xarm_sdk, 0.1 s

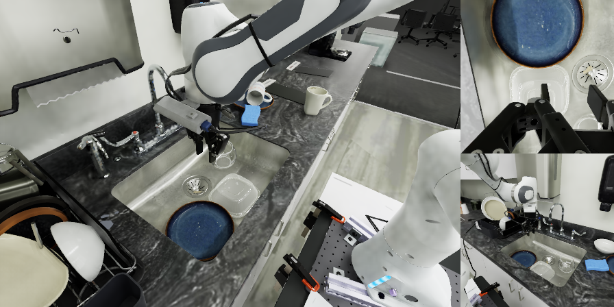R 513 110 131, -1 4 -100, 100 -7 -2, 46. Camera 203 456 543, 42 -63 -66, -81 -59 5
arm.set_servo_cartesian([512.7, 109.5, 131.4, -179.1, -2.1, 86.1])
arm.set_gripper_position(442)

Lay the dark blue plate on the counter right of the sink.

arm.set_servo_cartesian([543.5, 157.7, 73.0, -174.0, 0.2, 88.1])
arm.set_gripper_position(448)
